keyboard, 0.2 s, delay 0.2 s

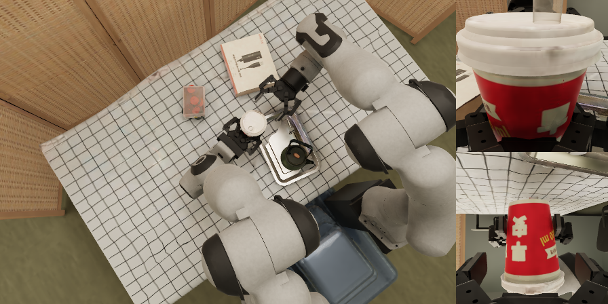R 134 1058 301, -67 28 -69, 72 -1 -69, 85. L 95 1097 262, 67 24 70, 72 4 -70, 61. Camera 1198, 0 99 15, 100 0 0

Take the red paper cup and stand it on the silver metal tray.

R> x1 L> d1
